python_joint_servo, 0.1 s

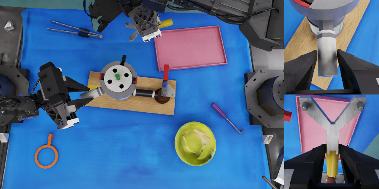R joints -18 36 -39 -9 110 -34, 177 -33 178, 7 -31 -95, 97 25 -1, 16. L joints -22 -19 56 66 34 -95, -19 143 139, 28 -68 -68, -92 -38 0, 24. Camera -129 7 668, 21 -3 -98, 1 -100 3
right.servo_j([-0.320, 0.636, -0.680, -0.165, 1.916, -0.592])
right.gripper.move(0.016)
left.servo_j([-0.387, -0.335, 0.971, 1.152, 0.596, -1.664])
left.gripper.move(0.024)

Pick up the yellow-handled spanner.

right.servo_j([-0.325, 0.735, -0.751, -0.181, 1.870, -0.634])
right.gripper.move(0.000)
left.gripper.move(0.000)
